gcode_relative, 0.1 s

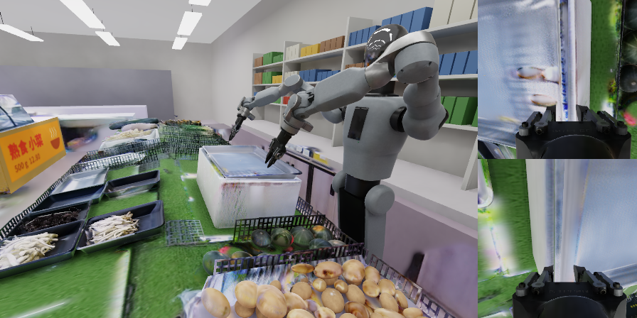R 481 -684 261, 54 29 -79, -6 95 31, 31. L 490 -79 274, 31 -35 -89, 10 94 -33, 32. Camera 929 792 593, -31 -90 -29, -95 33 0

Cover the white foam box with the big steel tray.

M2
